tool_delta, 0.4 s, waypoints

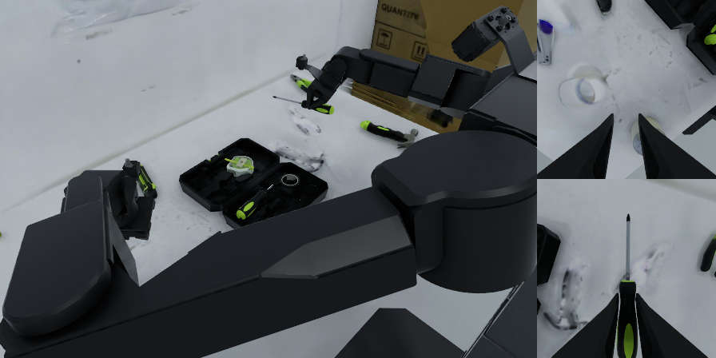R 125 617 1019, -42 88 21, 46 1 89, 24. L -254 590 499, 1 96 26, 100 0 -2, 34. Camera 708, 0 67 74, 100 0 0

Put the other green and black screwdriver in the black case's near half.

R472386480526500450476 L500500500500500500501
